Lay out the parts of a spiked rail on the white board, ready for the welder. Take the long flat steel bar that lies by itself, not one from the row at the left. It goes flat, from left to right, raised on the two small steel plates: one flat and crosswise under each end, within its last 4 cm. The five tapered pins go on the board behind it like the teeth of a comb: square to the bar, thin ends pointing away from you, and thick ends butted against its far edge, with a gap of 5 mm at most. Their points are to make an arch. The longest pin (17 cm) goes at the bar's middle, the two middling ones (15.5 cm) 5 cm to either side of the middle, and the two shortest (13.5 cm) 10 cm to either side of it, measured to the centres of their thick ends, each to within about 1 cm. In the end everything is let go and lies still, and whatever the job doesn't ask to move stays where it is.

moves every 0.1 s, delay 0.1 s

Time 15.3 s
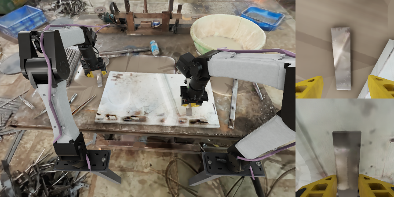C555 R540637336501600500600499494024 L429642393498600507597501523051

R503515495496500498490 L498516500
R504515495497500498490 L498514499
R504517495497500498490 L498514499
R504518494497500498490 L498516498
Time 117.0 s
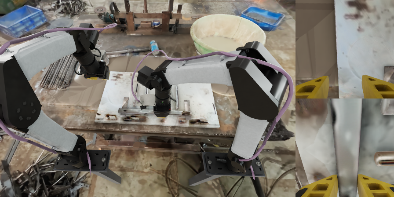C555 R510643331503600503505497600022 L445620366502597525599501489037

R501498506
R501498510
R500497511
R498497513
R497496513
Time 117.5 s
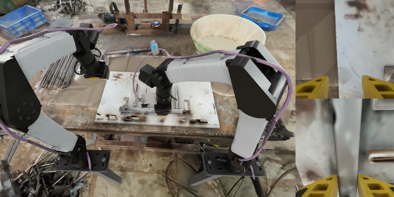C555 R511644333503600503506497600022 L445620366502597525599501489037

R497496510
R497496509500500500490
R497496509
R497496510
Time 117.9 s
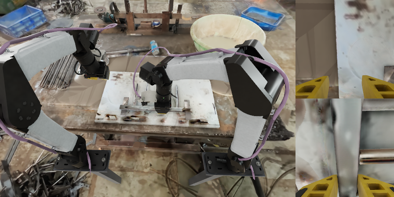C555 R511644335503600502505497600022 L445620366502597525599501489037

R498496511
R498497510
R498497511
R498497509
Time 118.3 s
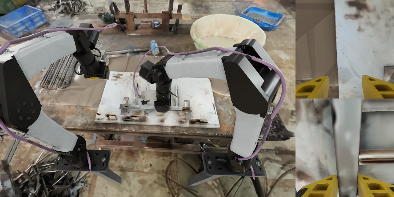C555 R511644336503600501505499600022 L445620366502597525599501489037

R498497508
R498496508
R498496508
R498496508
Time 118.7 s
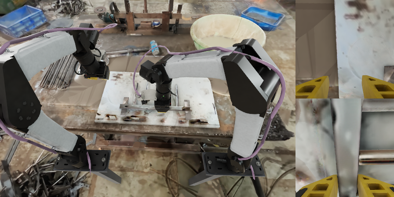C555 R511644337503600501505499600022 L445620366502597525599501489037

R499497506
R499497504
R499498503
R499498502
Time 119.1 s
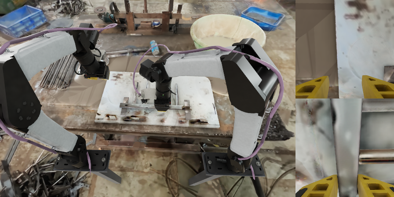C555 R511643338503600501506499600022 L445620366502597525599501489037

hold
hold
hold
hold
R500500500501500500529
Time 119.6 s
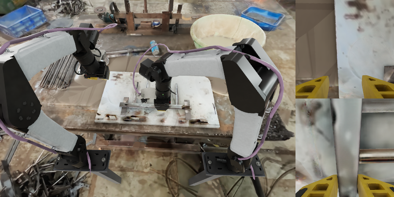C555 R511643338503600502505498600022 L445620366502597525599501489037

R500500500501500500529
R500500500500500500524
R500501497
R501501496
